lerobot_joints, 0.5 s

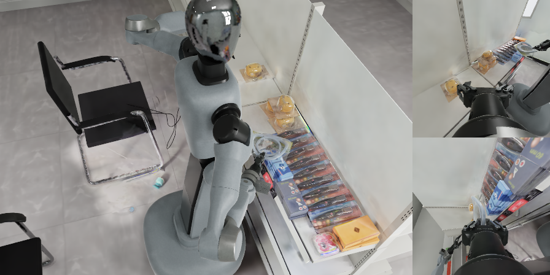R joints -117 31 6 129 104 3 -11, 222 -59 141, 62 71 -33, -22 -25 -94, 17. L joints 150 -39 -99 -98 -42 2 67, 260 503 212, 53 -52 -67, -70 -72 -1, 102. Camera -308 -945 1432, 19 62 -76, 96 -29 0
{"right_j1.pos": -116.5, "right_j2.pos": 31.2, "right_j3.pos": 6.4, "right_j4.pos": 128.7, "right_j5.pos": 104.4, "right_j6.pos": 3.2, "right_j7.pos": -11.1, "right_grip.pos": 17, "left_j1.pos": 149.8, "left_j2.pos": -39.1, "left_j3.pos": -98.7, "left_j4.pos": -97.8, "left_j5.pos": -42.1, "left_j6.pos": 1.7, "left_j7.pos": 66.9, "left_grip.pos": 100}

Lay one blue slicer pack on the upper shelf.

{"right_j1.pos": -97.8, "right_j2.pos": 38.5, "right_j3.pos": -0.7, "right_j4.pos": 126.3, "right_j5.pos": 104.1, "right_j6.pos": -11.3, "right_j7.pos": 1.6, "right_grip.pos": 10, "left_j1.pos": 149.8, "left_j2.pos": -39.1, "left_j3.pos": -98.7, "left_j4.pos": -97.8, "left_j5.pos": -42.1, "left_j6.pos": 1.7, "left_j7.pos": 66.9, "left_grip.pos": 100}
